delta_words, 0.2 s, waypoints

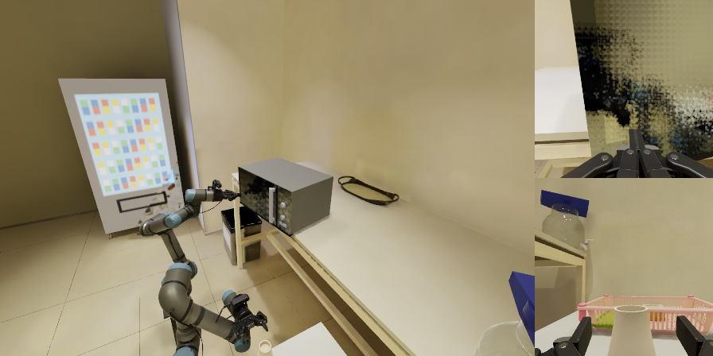R -43 968 666, 52 -25 -82, -85 0 -53, 87. L -181 655 1354, 90 18 40, 41 1 -91, 0. Camera 1091, 0 37 93, 100 0 0

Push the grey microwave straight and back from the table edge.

R right 0 tipaway 0 open 1 L right 5 up 4 away 16 tipaway 0 open 1
